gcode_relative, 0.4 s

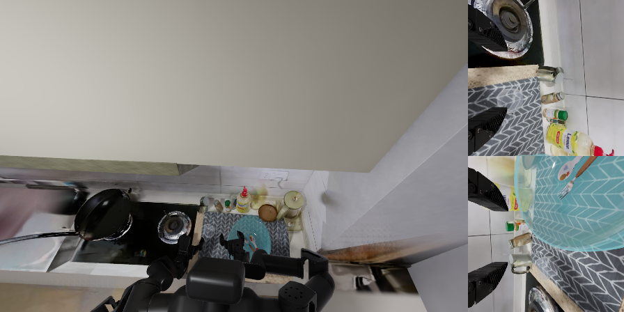R 410 -31 181, 73 23 -65, -24 97 8, 85. L 399 185 144, 81 -12 -57, -15 -99 -1, 94. Camera -42 -32 1411, 65 0 -76, 4 -100 3

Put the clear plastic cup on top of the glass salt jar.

T1 G91 G1 X-3.3 Y-100.3 Z29.9 A-1.4 B-2.9 C-1.5 S85.9
T2 G91 G1 X-2.4 Y-53.2 Z-42.0 A-0.1 B0.4 C0.4 S99.3
